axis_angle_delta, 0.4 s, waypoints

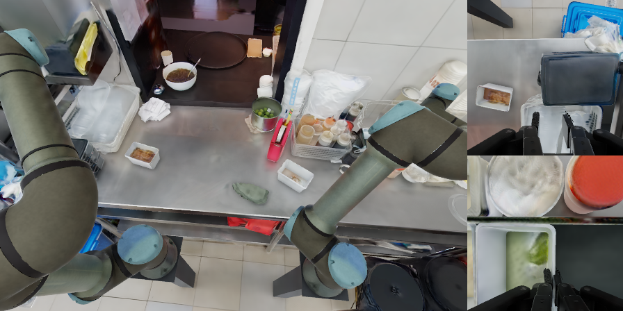R 585 -727 86, -1 -11 -99, 2 99 -11, 4. L 300 682 405, 17 0 -99, 0 100 0, 30. Camera -141 31 957, 55 3 -84, 9 -100 2

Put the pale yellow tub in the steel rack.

right position: 0.0 0.0 0.0; rotation: 0.07 1.00 -0.05 0.1; gripper: 3.0
left position: 0.0 0.0 0.0; gripper: 3.0
